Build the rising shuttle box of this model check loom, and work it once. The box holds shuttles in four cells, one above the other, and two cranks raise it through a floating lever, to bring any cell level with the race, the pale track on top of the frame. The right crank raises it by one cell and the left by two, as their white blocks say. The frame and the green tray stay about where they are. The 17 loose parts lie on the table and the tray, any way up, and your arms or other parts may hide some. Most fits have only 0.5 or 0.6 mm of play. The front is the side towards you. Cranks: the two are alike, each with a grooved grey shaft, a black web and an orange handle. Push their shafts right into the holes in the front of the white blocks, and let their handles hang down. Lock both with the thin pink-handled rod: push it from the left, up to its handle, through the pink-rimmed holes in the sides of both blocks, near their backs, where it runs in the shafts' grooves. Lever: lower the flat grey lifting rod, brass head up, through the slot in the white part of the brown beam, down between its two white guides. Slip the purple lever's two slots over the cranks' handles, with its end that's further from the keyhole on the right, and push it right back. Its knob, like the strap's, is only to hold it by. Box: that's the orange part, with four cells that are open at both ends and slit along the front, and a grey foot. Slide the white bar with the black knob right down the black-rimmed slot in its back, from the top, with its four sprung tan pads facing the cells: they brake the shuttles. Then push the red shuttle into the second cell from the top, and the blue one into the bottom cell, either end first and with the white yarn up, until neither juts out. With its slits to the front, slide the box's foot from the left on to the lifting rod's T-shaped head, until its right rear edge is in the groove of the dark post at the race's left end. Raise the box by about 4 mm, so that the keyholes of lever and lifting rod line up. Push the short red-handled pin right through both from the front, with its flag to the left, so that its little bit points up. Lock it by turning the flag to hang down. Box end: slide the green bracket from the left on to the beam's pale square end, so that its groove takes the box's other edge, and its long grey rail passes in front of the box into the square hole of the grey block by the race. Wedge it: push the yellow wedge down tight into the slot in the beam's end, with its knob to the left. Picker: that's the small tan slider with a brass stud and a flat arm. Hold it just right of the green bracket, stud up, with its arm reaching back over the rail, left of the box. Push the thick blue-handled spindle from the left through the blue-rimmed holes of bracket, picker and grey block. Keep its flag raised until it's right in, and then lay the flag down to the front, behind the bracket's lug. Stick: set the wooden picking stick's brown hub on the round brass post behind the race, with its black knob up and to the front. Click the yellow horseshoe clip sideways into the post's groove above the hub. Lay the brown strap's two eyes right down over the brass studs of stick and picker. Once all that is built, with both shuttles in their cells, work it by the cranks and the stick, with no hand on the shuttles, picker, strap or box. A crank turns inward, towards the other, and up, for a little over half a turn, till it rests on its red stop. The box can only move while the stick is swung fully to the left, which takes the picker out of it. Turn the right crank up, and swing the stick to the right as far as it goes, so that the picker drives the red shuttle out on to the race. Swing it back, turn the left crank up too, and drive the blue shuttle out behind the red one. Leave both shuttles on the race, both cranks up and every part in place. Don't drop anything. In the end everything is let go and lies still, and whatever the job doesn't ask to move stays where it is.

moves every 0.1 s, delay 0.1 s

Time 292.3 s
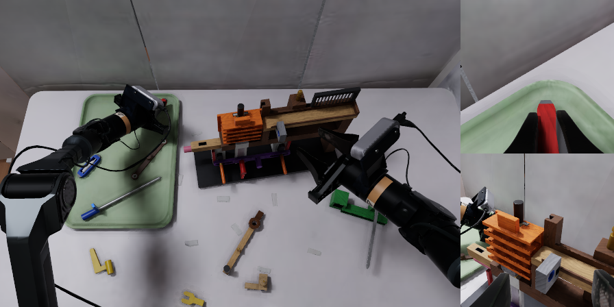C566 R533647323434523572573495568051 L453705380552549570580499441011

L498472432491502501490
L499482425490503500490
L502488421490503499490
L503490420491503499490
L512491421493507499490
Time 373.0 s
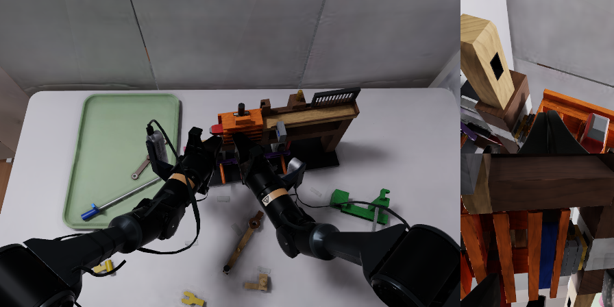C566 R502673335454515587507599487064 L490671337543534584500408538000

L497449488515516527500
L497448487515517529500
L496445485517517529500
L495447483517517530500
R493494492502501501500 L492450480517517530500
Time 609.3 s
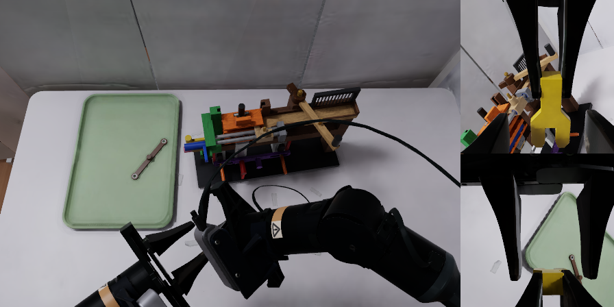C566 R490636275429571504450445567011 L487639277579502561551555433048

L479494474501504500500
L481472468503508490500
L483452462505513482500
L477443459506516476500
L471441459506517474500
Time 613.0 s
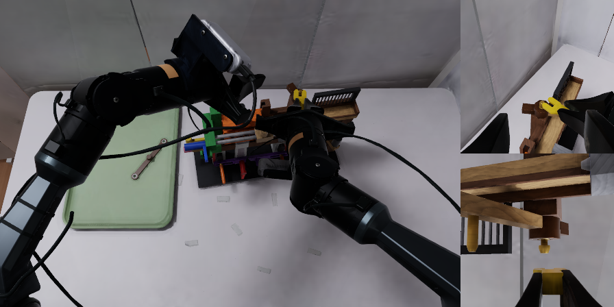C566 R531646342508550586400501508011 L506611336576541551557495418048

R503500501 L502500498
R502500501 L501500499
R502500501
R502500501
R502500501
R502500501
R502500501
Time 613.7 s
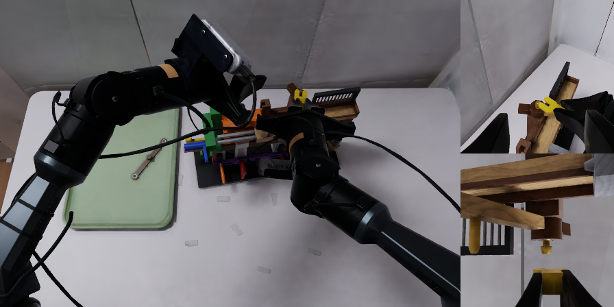C566 R532647342508550586400501509011 L506611335577541550556495418048

hold
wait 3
R501503500
R501506501
R501508501
R500508501
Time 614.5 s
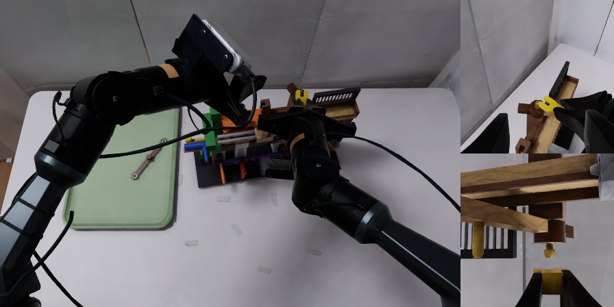C566 R532647342508550586400501509011 L506611335577541550556494418048

R500509501
R500509501
R500507501
R499504501
R499502500
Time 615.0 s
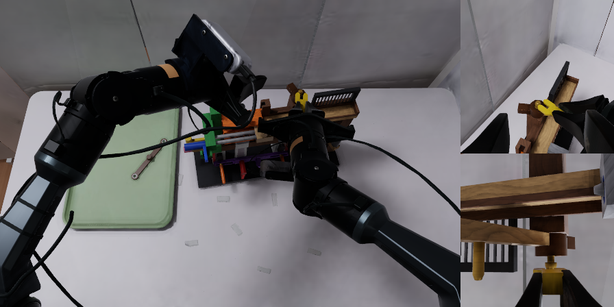C566 R532650342508550587400500509011 L506611335577541550556494418048

R500502500
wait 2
R499503500
R499505500
R499505500
R499503500
R499502500
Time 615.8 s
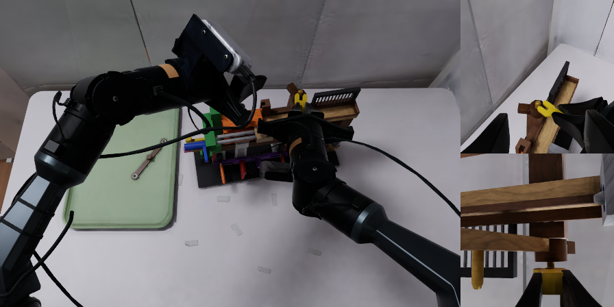C566 R532651342508550586400500509011 L506611335577541550556494418048

hold
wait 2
R499503499
R498504499
R498505499500501499490
R499505499
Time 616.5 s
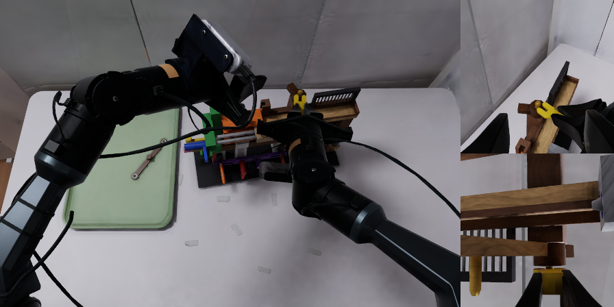C566 R532652342508550586400500509011 L506611335577541550556494418048

R501504500
R502504501
R502502503
R501501505
R501501506
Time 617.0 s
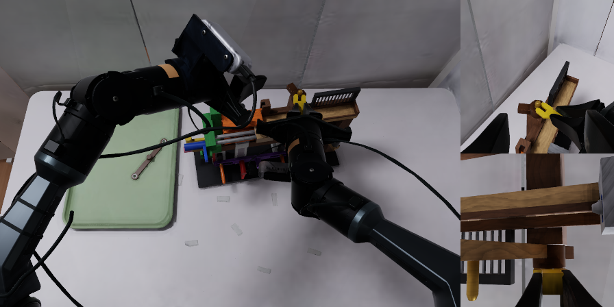C566 R532652343508549587400500509011 L506611335577541550556494418048

R501502507
R501502508
R501501509
R501501509
R501501510
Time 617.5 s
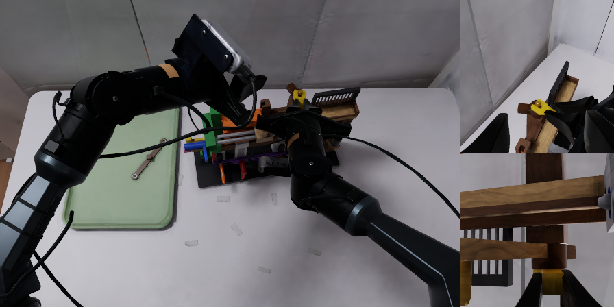C566 R532652346508549587400501509011 L506611335577541550556494418048

R501500507
R501499504
R502495501500501500490
R502492498
R502493498
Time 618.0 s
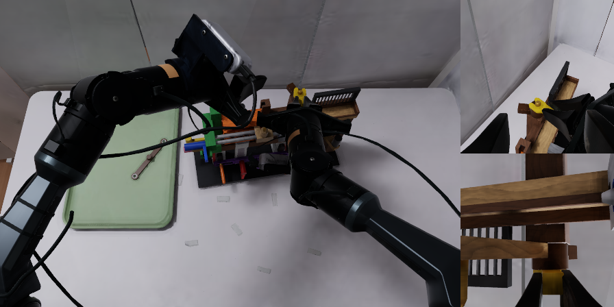C566 R532652347508549587400501509011 L506611335577541550556494418048

R501493498
R501496499
R500499500
R500501501500500500490
hold
hold
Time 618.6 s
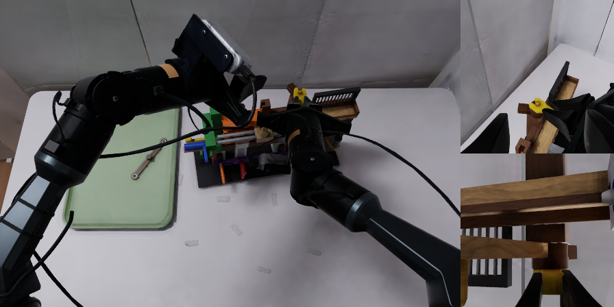C566 R532652347508550586400501509011 L506611335577541550556494418048

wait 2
R500500500500500500526 L488509504499494502500
R500500500500500500526 L475517508498488503500
R500491485500501500518 L459535515496480504486
R499481470 L448546520494475505486
R499486462497502511500 L442554523495473506494
R497496461494503522500 L441556524496474506500
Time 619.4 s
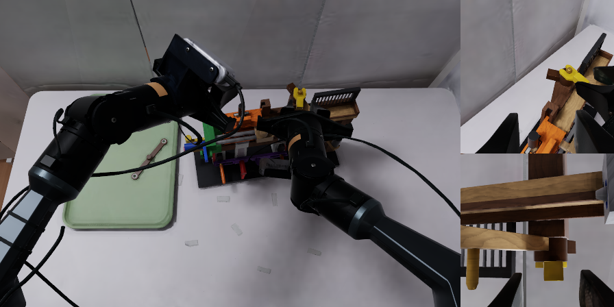C566 R532650342508550586400500509035 L495624338564549560571493430035

R498509466491505530500 L441555522498476506500
R496515471490507534500 L440554520500478506500
R494514473490507536500 L440553515502480507500
R495512474490508536500 L440553512503481507500
R496509475490510536500 L442553505503484507500
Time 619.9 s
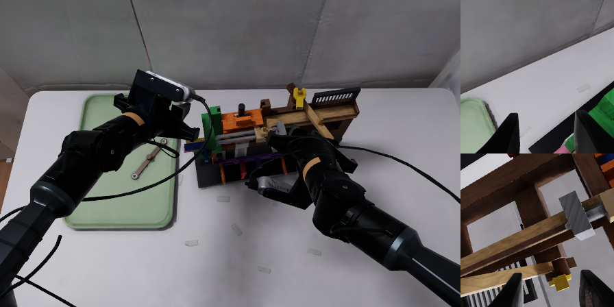C566 R532654329494561579409465520035 L472651344537559572590498456035

R495506475490510537500 L443553500503485507500
R495503476491511537500 L450560494501488506500
R494500476491512537500 L456565490499489505500
R494497478491512537500 L470569489495492503500
R495495479491513537500 L481570490493493501500
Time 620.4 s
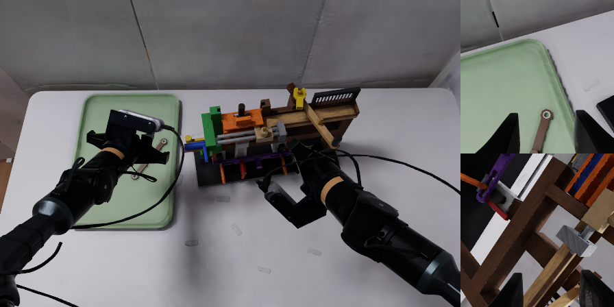C566 R531657319475564572438432539035 L451677342517563576596506473035

R496493481492513537500 L489560493494495500500
R496492481492513538500 L492549495495496499500
R498490483492513537500 L496535501498498499500
R499488484492514537500 L498526505
R500486486493514538500 L499514505
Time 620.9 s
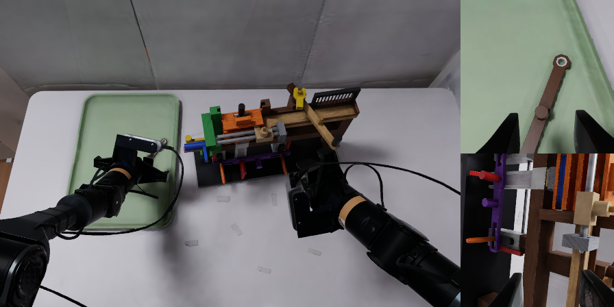C566 R531657311459558570484419557035 L447700339513570570598504478035

R502484487493514538500 L499504504
R504483489494514538500 L500497504
R505482490494514537500 L500496504
R508481491494514537500 L499497504
R510481491495515537500 L499497503
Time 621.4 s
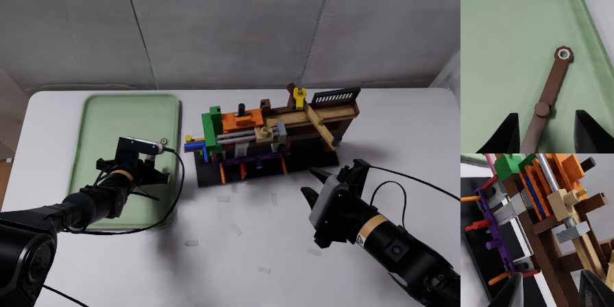C566 R533653306449544574533430564035 L447703339513571570598504478035

R513481492496515537500 L499497503
R516481493496514537500 L499497503
R518481495498514534500 L499497503
R517482495499512532500 L499497503
R517484496499511528500 L499497503
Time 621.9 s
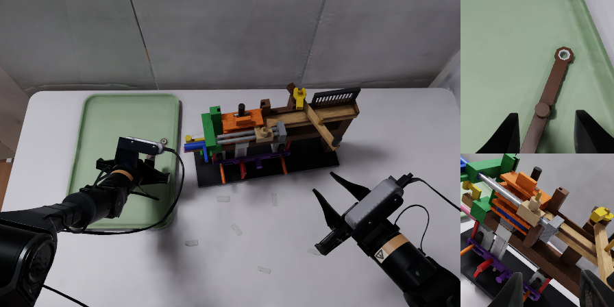C566 R538647303449526582571460558035 L447703339513570570598504478035

R518486497499510527500 L500498502
R512489498500507518500
R506491499501504510500
R502493499502502504500
R501494499502501503500
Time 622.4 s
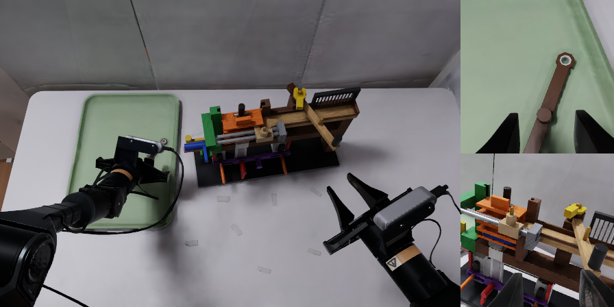C566 R543645303453517587585482550035 L447702340513569571598504479035

R500494499
R500494499
R499494499
R499494499
R499494499
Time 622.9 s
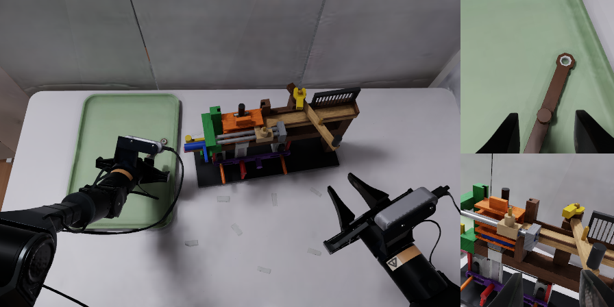C566 R544645303453516587585482549035 L447702340513569571598504479035

R499494499
R499494499
R500494499
R500494499
R499494499 L500509505499499499500
R500494499 L501518510498499498500
R500494499 L502521512498500497500
R500494499 L502518512499500497500
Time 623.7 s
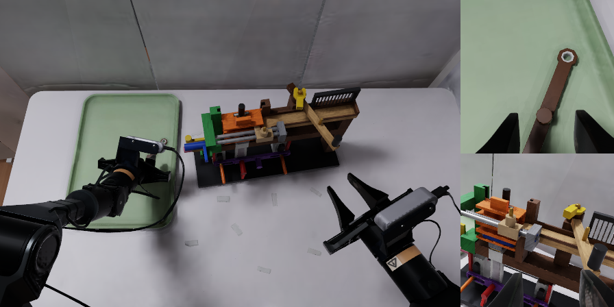C566 R543645303453516587585482549035 L447706341513570570598502479035

R500494499 L502511510
R500494499 L502506508
R500495499 L501502506
R500495499 L500499504
R500494499 L500498503
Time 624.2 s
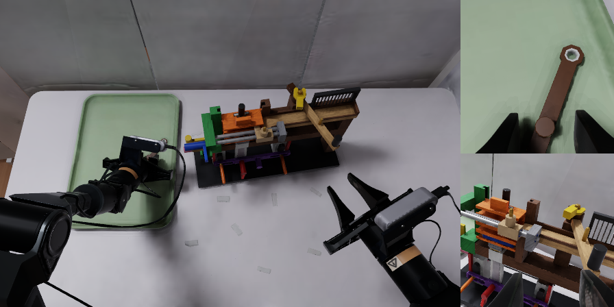C566 R543645303453516587585482549035 L448711344514571569598500479035

R500494500 L500498503
R500494499 L500498503
R500494499 L500498503
R500494500 L500498502
R500494500 L500498502
R500494499 L500498502
R500494499 L500498502
R500495500 L500498502
R500495500 L500498502
R500494500 L500498502
R500495499 L500498502
R500495500 L500499501
R500495500 L500499501
R500495500
R500495500
R500495499 L500500500500500499465
R500495499 L500500500500500499465
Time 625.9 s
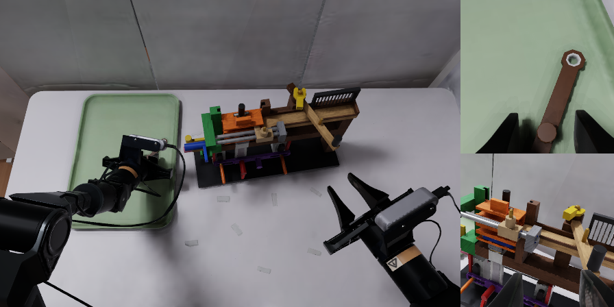C566 R543644303453515587585482549035 L447711345515570570598500479027

R500496499 L501500500500500500481
R500497499 L500500500500500500490
R500497500 L500500500500500500490
R500498500 L500500500500500500490
R500497500 L499482500
R500497500 L497464501
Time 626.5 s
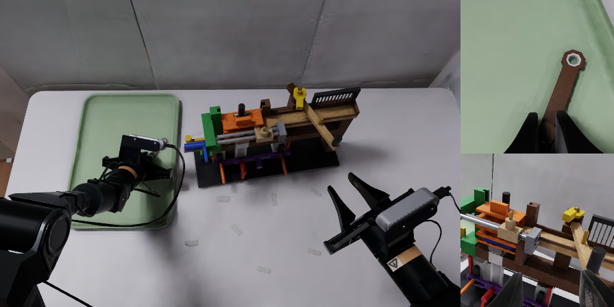C566 R543644302453515587585483549035 L447710345515570569598500479011

R500498500 L485446500499498503490
R500498500 L473437498499497506490
R500498500 L481436505500499506490
R500498500 L494437513501502505490
L517443525503506502490
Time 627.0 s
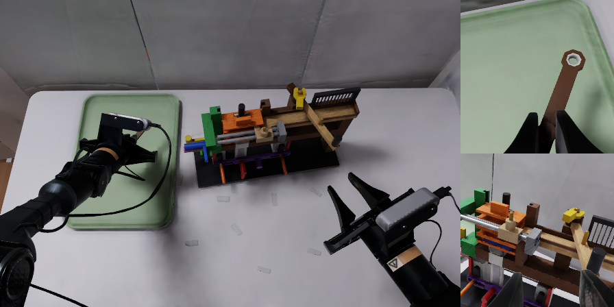C566 R543644302453514587585483549035 L441687347510569571598504481011

L534448531504508500490
L549451533506511499490
L555455531506511498490
L559458527505512497490
L561459524505512497490
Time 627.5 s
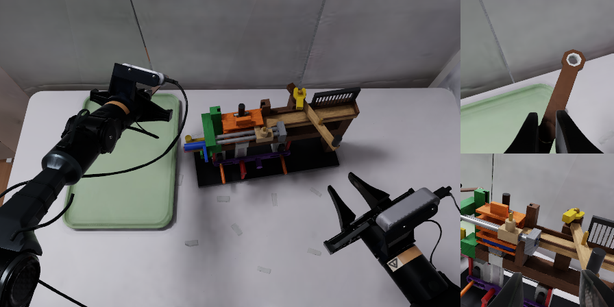C566 R543644302453514587585483549035 L455664363519561577596506471011

L564458518506513497490
L566457514506513496490
L567457508507513496490
L568456504507513496490
L568456497507513496490
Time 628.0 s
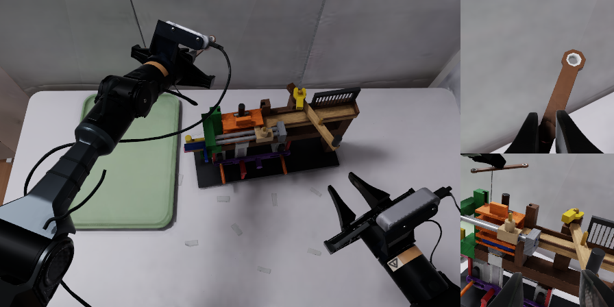C566 R543644303453514587585483549035 L481645373535550579590505456011

L568456492506514495490
L567456485506514495490
L567457479506515495490
L566459470505516496490
L565462464504517497490
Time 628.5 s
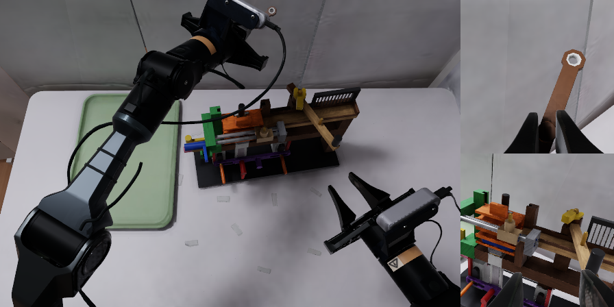C566 R543644303453514587585483549035 L508625371553537576581505442011

L562472453501518501490
L558481444498520504490
L539510440490519512490
L520535440483518519490
L502551445479516523490
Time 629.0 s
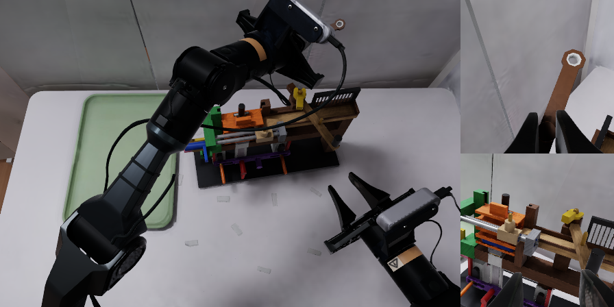C566 R543643303453514587585483549035 L530617353568541561565506424011

L492554446478515524490
L492548458484512518490
L495540469490509512490
L499531481495506506490
L501524488499504501490
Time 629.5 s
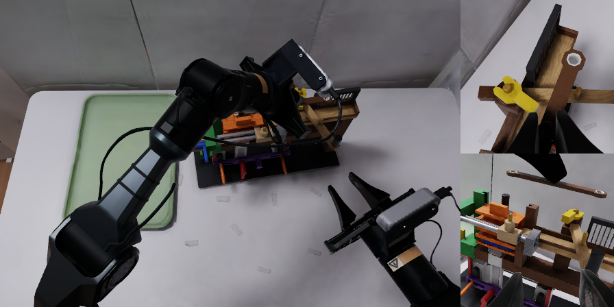C566 R543643303453514587585483549035 L528637338560570537552501415011

L503511492
L504500494501502498490
L503494495
L503493494
L503493494
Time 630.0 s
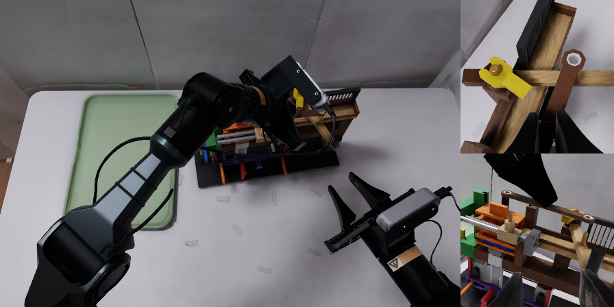C566 R543643303453514587585483549035 L527643336560571536551501414011

L503493494
L503494494
L503494495
L503494495
L503494494
L503494494
L503494495
L503494495
L504495493
L505496492500502498490
L506498491500502498490
L506499490500502497490
L506499491500502498490
L505497492500502498490
L503498496
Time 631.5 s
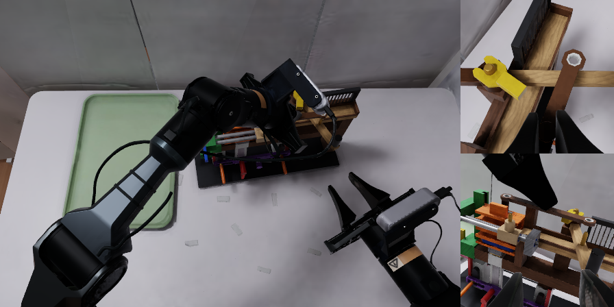C566 R543643303453514587585483549035 L528644335561571536551500414011

L501502498499501500490
L501501498
L501501498
L501500497
L501500497
L501500497
L500500497
L501500498
L501500498
L500500497
L500500497
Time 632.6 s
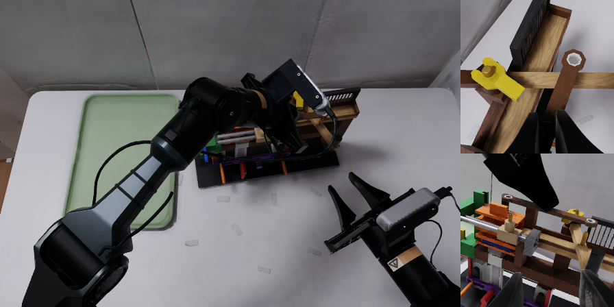C566 R543643303453514587585483549035 L529644335561570536551500414011

L500500497
L500500497
L500500497
L500502497
L500505498
L500505498
L500503498
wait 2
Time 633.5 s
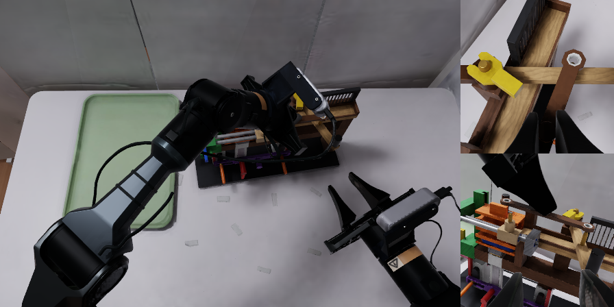C566 R543643303453514587585483549035 L528646335561571535550499414011

L501498499
L501498499
L501497499
L501497500
L501497500
L500497500
L501497499
L501497499
L501497499
L500500500
L501502500
L501505500
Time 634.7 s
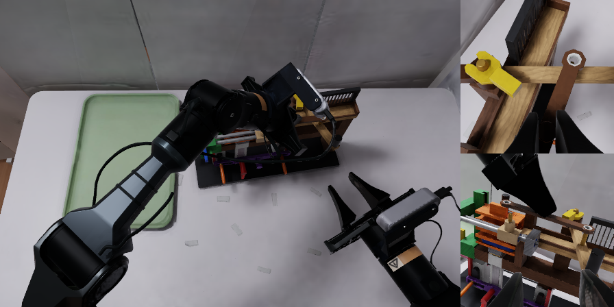C566 R543643303453514587585483549035 L528646335561571534550499414011

L501505500
L500503500
hold
L500498499
L500497499
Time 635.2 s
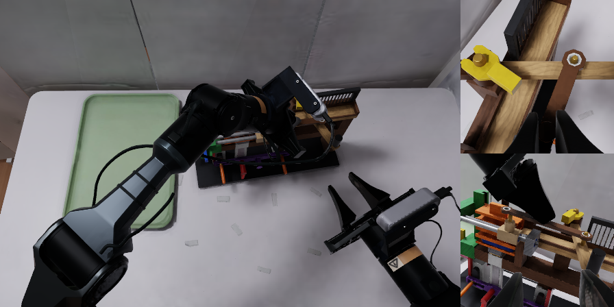C566 R543643303453514587585483549035 L528649335561571534550499414011

L500497500
L500497500
L500498499
L501498499
L501498499
L500498500
L500498500
L500498500
L500498499
L504499500501499500490
L506501501
L508502502501497500490
L510503502501497500490
L508503502
L505502501
